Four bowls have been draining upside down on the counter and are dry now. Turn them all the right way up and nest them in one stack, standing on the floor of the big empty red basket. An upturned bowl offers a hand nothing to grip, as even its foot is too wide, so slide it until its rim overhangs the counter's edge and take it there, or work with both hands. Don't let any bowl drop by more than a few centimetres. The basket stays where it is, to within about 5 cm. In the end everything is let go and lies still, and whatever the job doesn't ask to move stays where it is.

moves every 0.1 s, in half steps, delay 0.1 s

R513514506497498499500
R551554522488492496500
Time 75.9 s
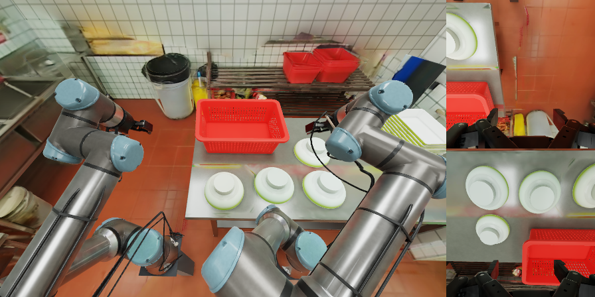C551 R596623367503586550400503501087 L416626371500588547400499502088

R598614541474484493500
R649688556458474490500
R629668548462478490500
R649722545454470491500
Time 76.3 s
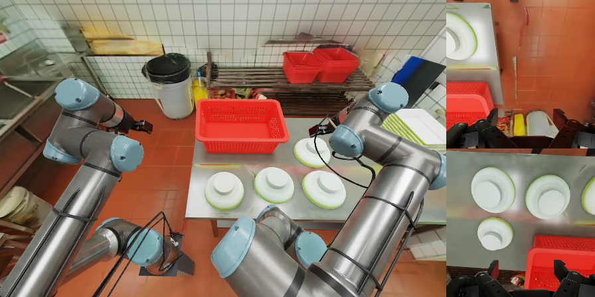C551 R608637372503592540400506494087 L416626371500588547400499502088

R607672531466476493500
R619722522457468494500
R621760509451462495500
R597718503458468496500
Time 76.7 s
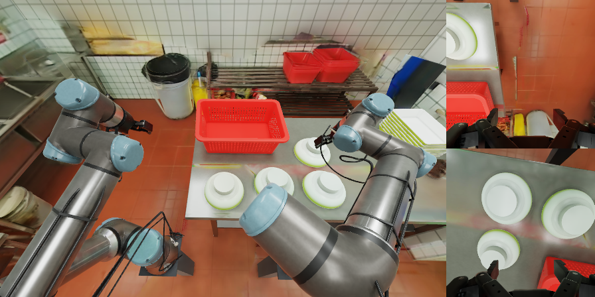C551 R623661376502597524402507481087 L416626371500588547400499502088

R590734490456464497500
R573720479460466500500
R556686477467470502500
R538634482475478501500
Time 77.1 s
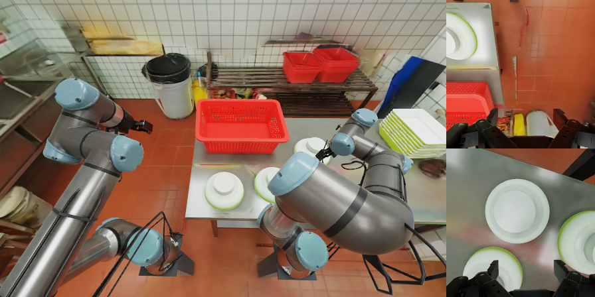C551 R634689375501600507406503466087 L416626371500588547400499502088

R522584485484486502500
R512546491492492501500
R505522496
R502510499
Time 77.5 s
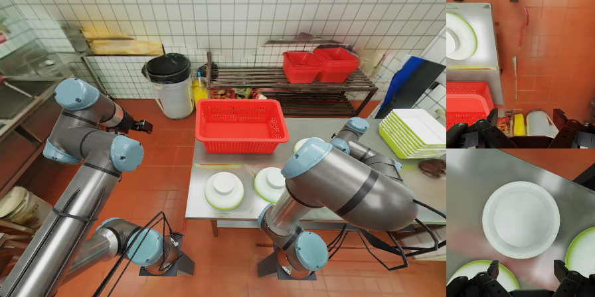C551 R636699373500600500408500460087 L416626371500588547400499502088

R502506499
hold
hold
hold
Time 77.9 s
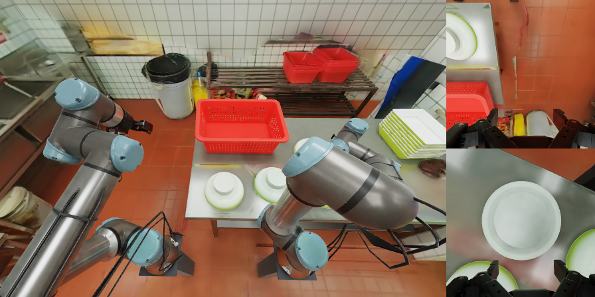C551 R637699373500600500408500460087 L416626371500588547400499502088

hold
hold
R502510499500502500477
R504522499500504500477
R506532498500506500477
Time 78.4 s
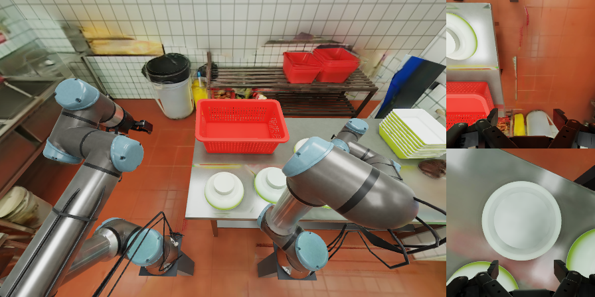C551 R637700373500600500408500460087 L416626371500588547400499502088

R508540499500506500490
R510546498500506500485
R510548498500506500500
R510548498500506500500
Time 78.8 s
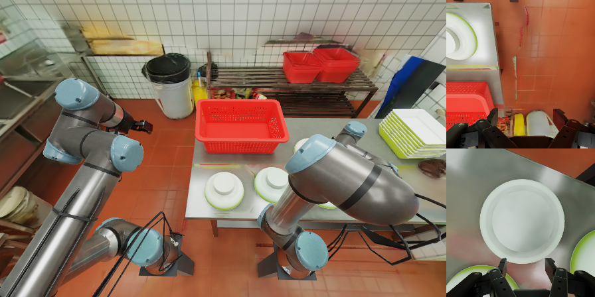C551 R638705373500600500407500462064 L416626371500588547400499502088

R509544497500506500500
R509540490
R509538484
R508532482
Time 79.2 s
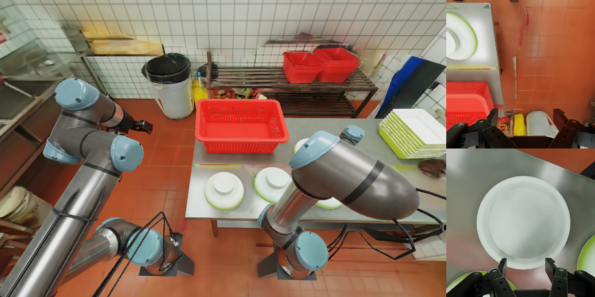C551 R639710372500600500407500464064 L416626371500588547400499502088

R511524472
R514514467
R515508460
R516502458
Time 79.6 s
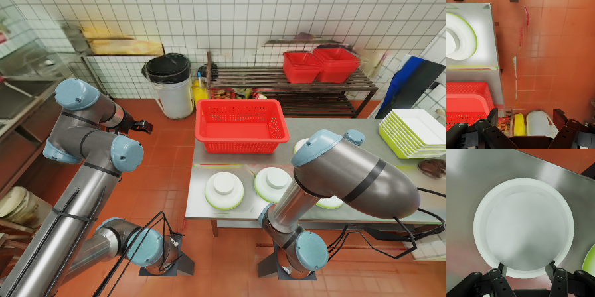C551 R640713369500600500406500465064 L416626371500588547400499502088

R514500463
R515500460
R515500460
R516500458
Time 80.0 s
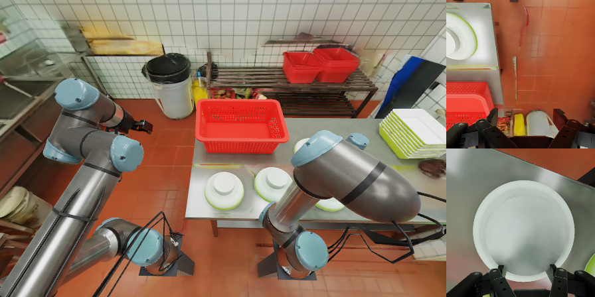C551 R642713364500600500406500465064 L416626371500588547400499502088

R518498455
R515498460
R515498460
R515498460
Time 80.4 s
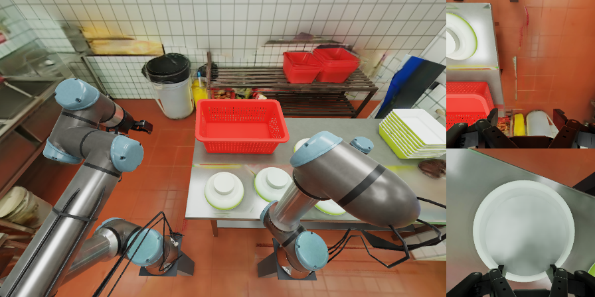C551 R644713359500600500406500465064 L416626371500588547400499502088

R516498458
R518500455
R517500453
R517500453
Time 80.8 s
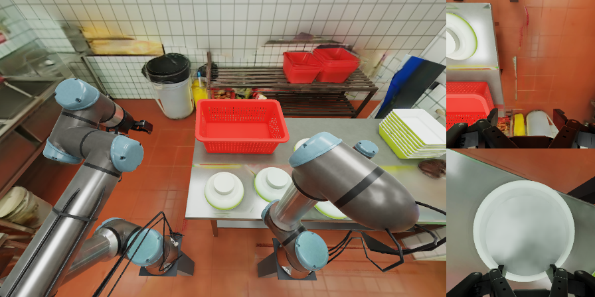C551 R646713354500600500406500465065 L416626371500588547400499502088

R515498458
R516498458
R516498458
R516500456
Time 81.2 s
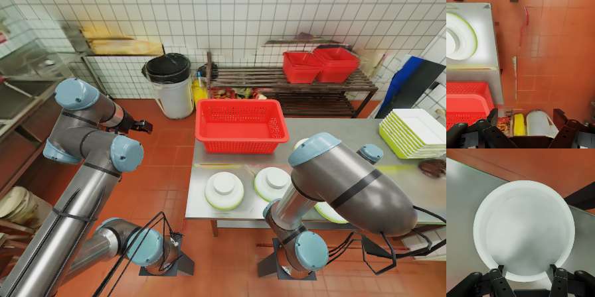C551 R648713349500600500406500465065 L416626371500588547400499502088

R518500455
R517500453
R517500453
R515498458
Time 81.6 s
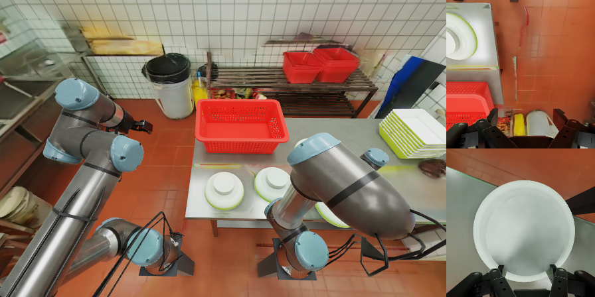C551 R650713343500600500406500465065 L416626371500588547400499502088

R509492471
R505486485
R502446493
R500408500
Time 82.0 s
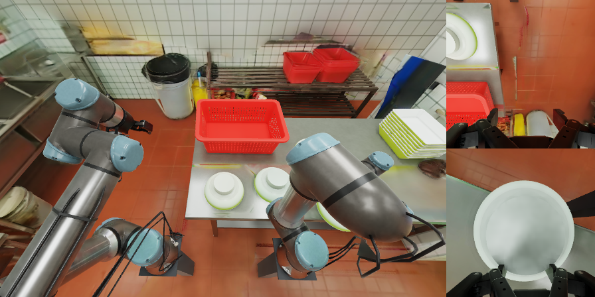C551 R651712340500600500406500465065 L416626371500588547400499502088

R503390467500506513500
R503384433501512525500
R504388401502518535500
R504392379503522544500
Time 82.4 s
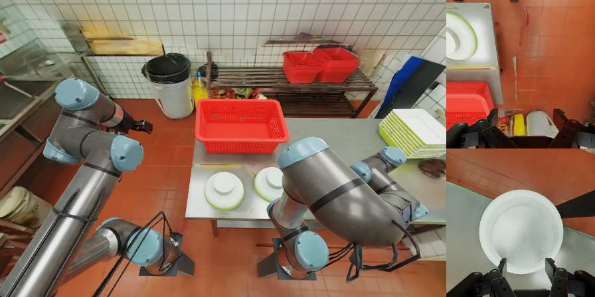C551 R652700335494600500406494468065 L416626371500588547400499502088

R504394366503524548500
R505394362503526550500
R504394360504526552500
R506394359504526552500
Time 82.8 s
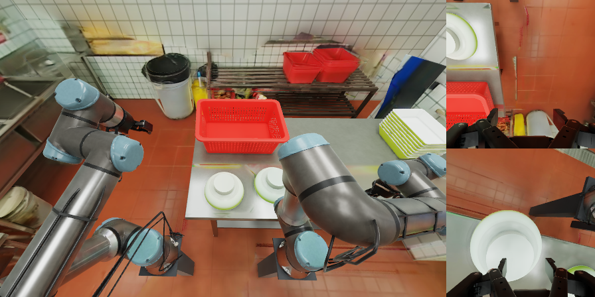C551 R653687319474597503406475477065 L416626371500588547400499502088

R505404368505524549500
R504410379506522545500
R502428401505518537500
R501442423504514528500
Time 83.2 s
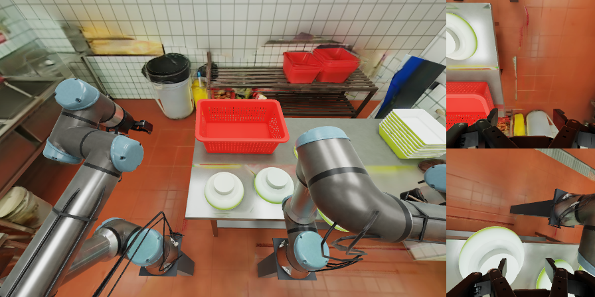C551 R653676304456589508411457486065 L416626371500588547400499502088

R502460448502510518500
R501476468500506511500
R500486483500502506500
R501492491
